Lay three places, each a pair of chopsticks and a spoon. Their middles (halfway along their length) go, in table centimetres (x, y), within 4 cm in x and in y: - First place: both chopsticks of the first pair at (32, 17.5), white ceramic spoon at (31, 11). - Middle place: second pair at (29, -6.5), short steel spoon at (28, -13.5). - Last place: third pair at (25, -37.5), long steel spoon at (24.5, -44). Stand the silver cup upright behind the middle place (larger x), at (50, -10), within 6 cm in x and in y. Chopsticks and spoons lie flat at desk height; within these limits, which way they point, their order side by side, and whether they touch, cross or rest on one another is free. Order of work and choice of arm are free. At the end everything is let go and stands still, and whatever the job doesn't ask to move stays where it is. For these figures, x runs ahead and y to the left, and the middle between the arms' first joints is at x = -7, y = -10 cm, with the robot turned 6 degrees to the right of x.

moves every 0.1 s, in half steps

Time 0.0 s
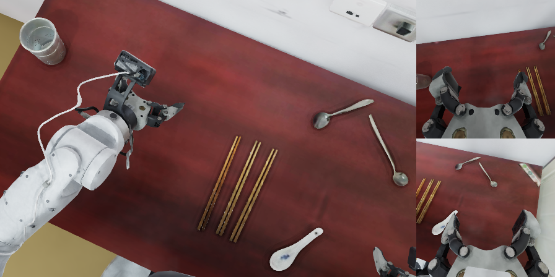C578 R598741247515558580598501481120e557718128 L477736329543558569586497449120e390722236

L475504507500492500500
L452508514498484501500
L434512518499478503500
L428514520499478503500
L432514519498480501500
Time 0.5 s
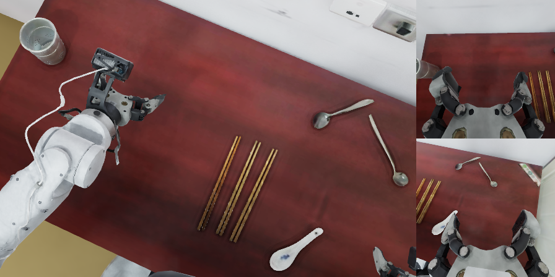C578 R598741247515558580598501481120e557718128 L464739333532559574592497462120e388721232

L430514519498478501500
L430516519498478501500
L432516519500478500500
L432516519500478500500
L430516519498478501500
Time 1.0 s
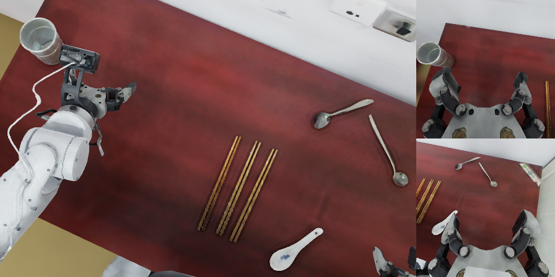C578 R598741247515558580598501481120e557718128 L447742338517560578598497480120e386720228

L433514520498478501500
L431514521498478501500
L429516522498478501500
L433516522498480501500
L433516522498480501500
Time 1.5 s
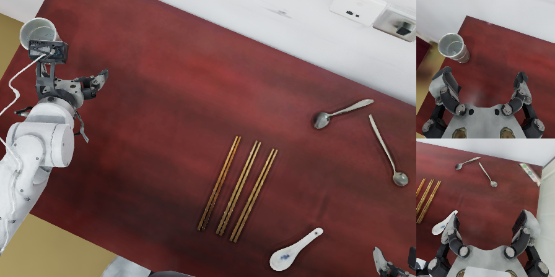C578 R598741247515558580598501481120e557718128 L430746344502562579600498499120e387721227

L432516523500478500500
L434512524500478500500
L439514524498480501500
L444514526500484500500
L453512523500486500500
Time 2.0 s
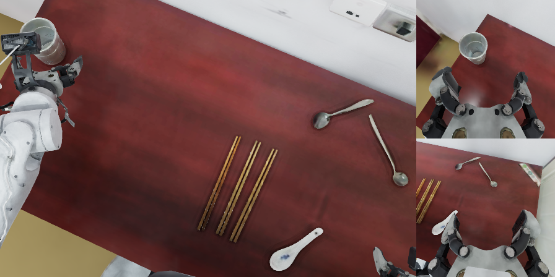C578 R598741247515558580598501481120e557718128 L414750350489562578599498515120e388722228

L461510517500488500500
L475504513500492500500
L481506512500494500500
L484506513
L484506513500496500500
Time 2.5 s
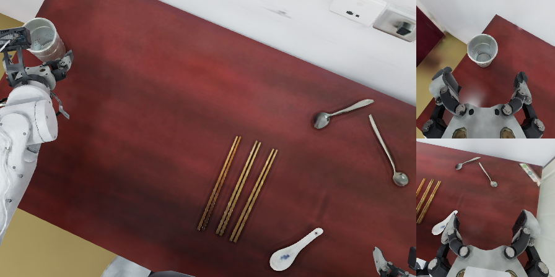C578 R598741247515558580598501481120e557718128 L409753353485562577598499521120e389722230

L487504510
L489502509500496500500
L490504511
L490504511500496500500
L492504508
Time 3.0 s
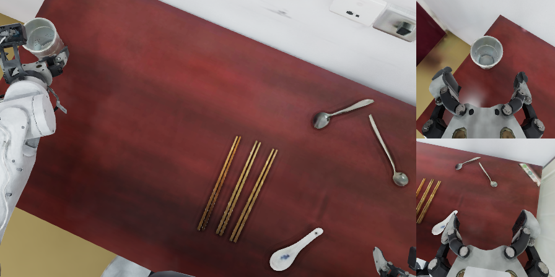C578 R598741247515558580598501481120e557718128 L406754356482563576597499524120e390722232

L497500503
hold
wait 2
L500508515
L501518528
L498534540
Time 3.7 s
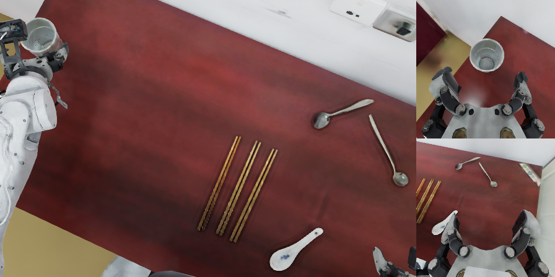C578 R598741247515558580598501481120e557718128 L405756360482562576597499524120e391723235

L495542550
L493538544
L495528535
L495522524
L499516518
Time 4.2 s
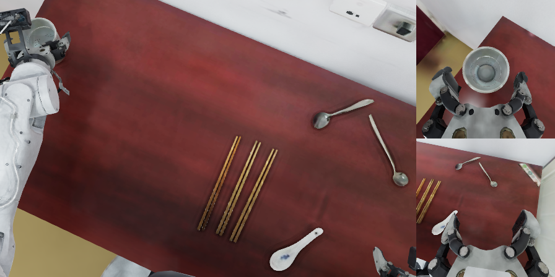C578 R598741247515558580598501481120e557718128 L403764369482563576597499524120e395723242

L500510509502500499460
L502504504502500499460
L502502499499500498460
L501502497497500499460
L501502497498500501460
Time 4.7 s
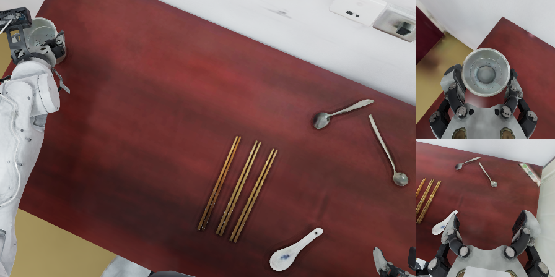C578 R598741247515558580598501481120e557718128 L403764370482562576597498524088e396723243

L500502500500500500460
L500490500
L500478500
L498450501
L496428502
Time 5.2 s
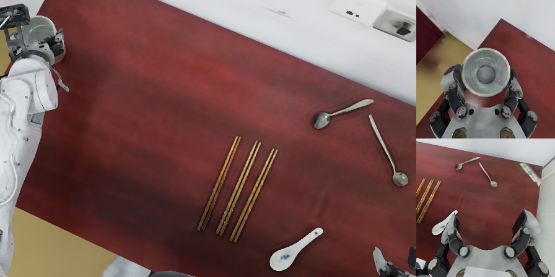C578 R598741247515558580598501481120e557718128 L404759369483563575597498524088e395722243

L497448503
L495478504
L498496501
L498496501
L498496501
L498496501
L498496501
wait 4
L522490495
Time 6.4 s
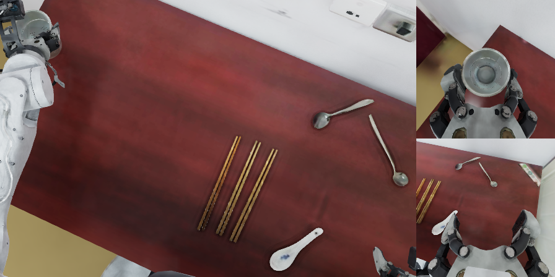C578 R598741247515558580598501481120e557718128 L404754369482562576597498525088e393721244

L543480488500504500490
L570480485500508500490
L573488483500508500490
L578492484499508498490
L575494483499506498490
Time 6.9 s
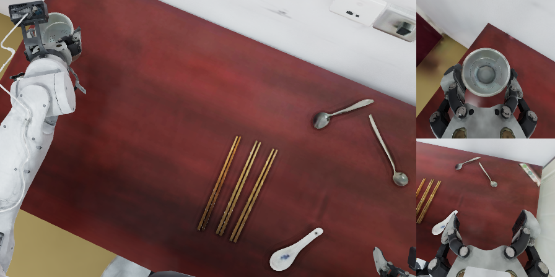C578 R598741247515558580598501481120e557718128 L419750365485563577598499521088e395722244

L577494482502508499490
L577496482500508500490
L577498482499506498490
L580496483501508497490
L577498482500508500490
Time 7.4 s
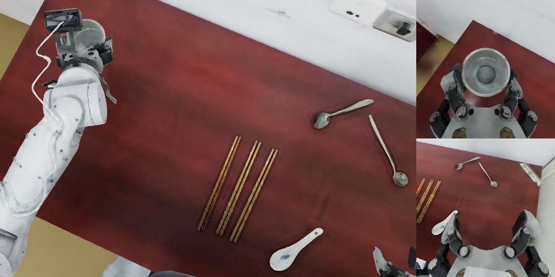C578 R598741247515558580598501481120e557718128 L437749361489562577599498515088e400724246

L575498481500506500490e543518499
L579498481499508498490e552522495
L581502480498508496490
L577500482500508500490
L579500481500508500490
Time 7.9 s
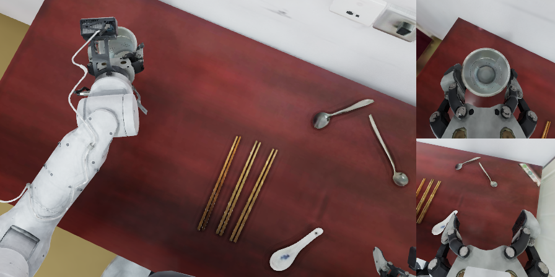C578 R598741247515558580598501481120e557718128 L455749356493562578599499510088e410728246

L577500482499508498490e554514494
L577502482499506498490e561516489
L578506479499506498490
L576504480499506498490
L576504480499508498490
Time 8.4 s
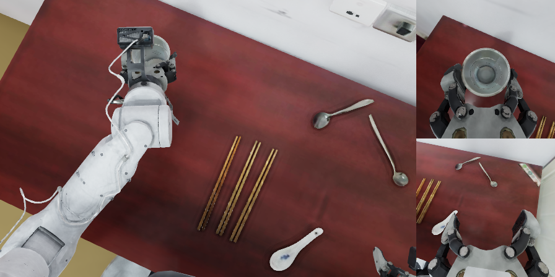C578 R598741247515558580598501481120e557718128 L473749351497562578600498506088e421730245

L576504480500508500490e559508485
L575504481500506500490e566508480
L578508479499506498490
L577506482500508500490
L576506480500508500490
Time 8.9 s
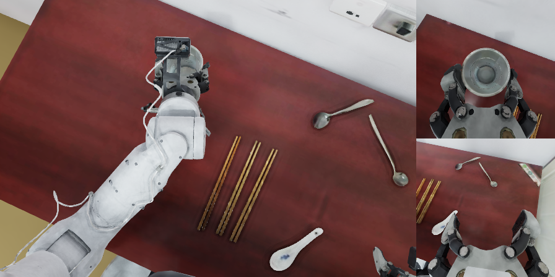C578 R598741247515558580598501481120e557718128 L490751346501562578600499500088e434731243

L575504481500506500490e558498483
L576506480499506498490e563496479
L578510479498508496490
L573512482500508500490
L575512481500506500490
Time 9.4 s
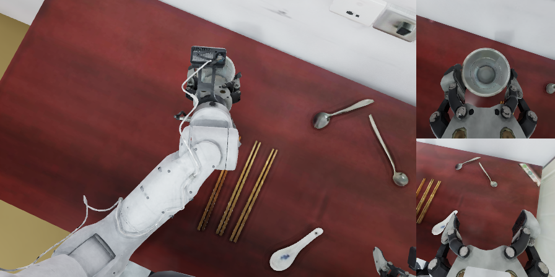C578 R598741247515558580598501481120e557718128 L506753342504562578600498496088e445730241

L575512481500506500490
L571518482500508500490
L563520484500506500490
L552520484
L545514487500504500490
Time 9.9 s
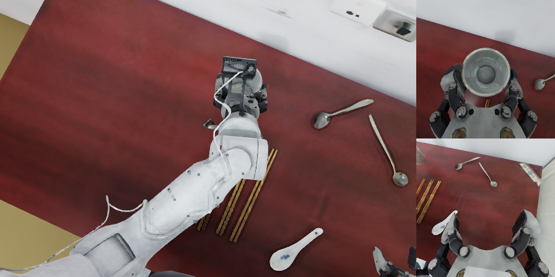C578 R598741247515558580598501481120e557718128 L521757339507562578600498492088e453727240

L533510490
L522512495
L515514495
L511516495
L510514498500502500490
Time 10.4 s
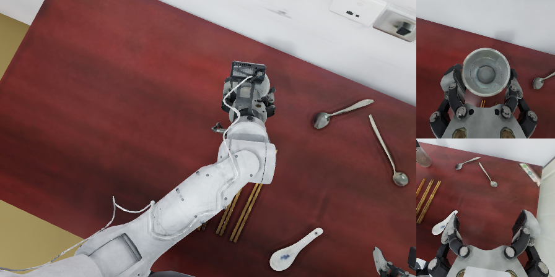C578 R598741247515558580598501481120e557718128 L526761337508562578600498491088e456726240

L509514496
L509512496
L512512497
L507510497
L506504498500502500533
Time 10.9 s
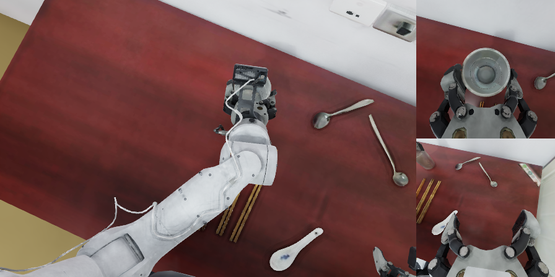C578 R598741247515558580598501481120e557718128 L527764337508562578600499490090e457726240

L504500498500502500533
L504500498500502500528
L504502498500502500508
L504502498
hold
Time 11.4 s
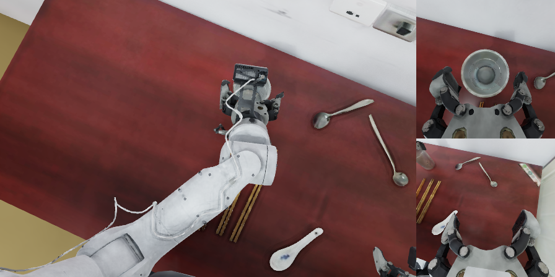C578 R598741247515558580598501481120e558718129 L527764337509562578599499490120e456726239

hold
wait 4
R504504524494494501460 L498482481
R505506548487486501460 L495462463
R510504568485482500460 L495450454499502498500
R512506573485482500460 L492448451499504498500
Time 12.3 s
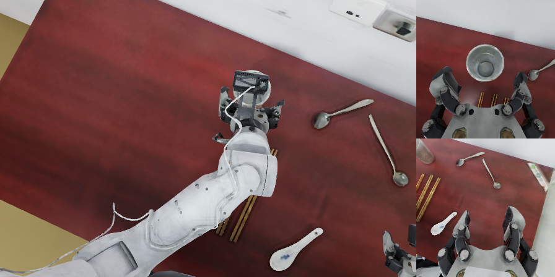C578 R599743257507566575599501490069e572718138 L526757330510563577599499488120e454728237

R512504567487482499460 L492450456499504498500
R512506567487482499473 L488464468494514501500
R513510571484480498489 L482476477489522500500
R513508566484482498500 L475480487492520501500
R513508566486484497500 L471482489492520501500
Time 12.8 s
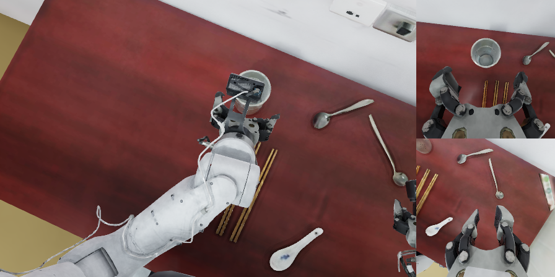C578 R601746273495576564600501506034e589715158 L523749322521568570596499473120e446730236

R513512571485482496500 L470484487490522502500
R512512567486484497500 L468486492493520503500
R510512568488486497500 L466486491493520503500
R511518570485484496500e514480598 L460488489491522504500
R509518566486484497500e514472592 L459486491491520504500
